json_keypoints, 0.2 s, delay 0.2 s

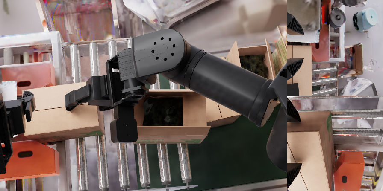R 458 116 267, 3 52 -85, 4 85 52, 76. L 470 250 386, 56 2 -83, -7 -100 -7, 47. Camera 200 19 1209, 27 -5 -96, -18 -98 0
{"right": {"points": [454.6, 53.1, 368.9, 456.5, 75.1, 241.6, 460.3, 156.7, 291.8]}, "left": {"points": [403.0, 247.2, 485.1, 467.7, 216.5, 383.2, 472.2, 282.7, 387.9]}}

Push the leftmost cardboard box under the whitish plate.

{"right": {"points": [454.8, 80.8, 366.2, 457.1, 115.9, 241.9, 461.0, 191.5, 299.9]}, "left": {"points": [403.1, 247.1, 485.2, 467.7, 215.9, 383.2, 472.2, 283.2, 387.9]}}
